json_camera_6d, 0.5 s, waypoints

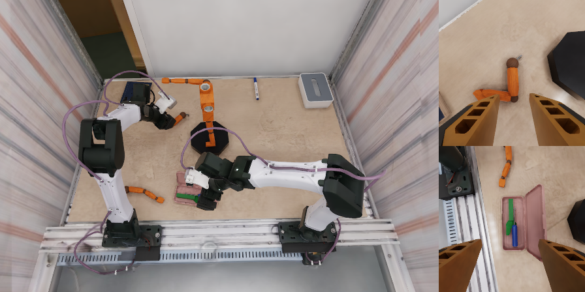R -54 149 860, -49 35 80, 19 -85 49, 85. L -215 -117 1075, 42 2 90, 72 59 -36, 44. Camera 939, 0 -50 -87
{"right": {"position": [-0.054, 0.149, 0.860], "rotation": [-0.853, -0.387, -0.350, 0.187, -0.853, 0.486], "gripper": 0.085}, "left": {"position": [-0.215, -0.117, 1.075], "rotation": [0.544, -0.806, -0.235, 0.724, 0.592, -0.355], "gripper": 0.044}}

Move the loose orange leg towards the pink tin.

{"right": {"position": [-0.054, 0.149, 0.860], "rotation": [-0.853, -0.387, -0.350, 0.187, -0.853, 0.486], "gripper": 0.085}, "left": {"position": [-0.189, -0.123, 1.126], "rotation": [0.532, -0.805, -0.263, 0.730, 0.593, -0.340], "gripper": 0.045}}
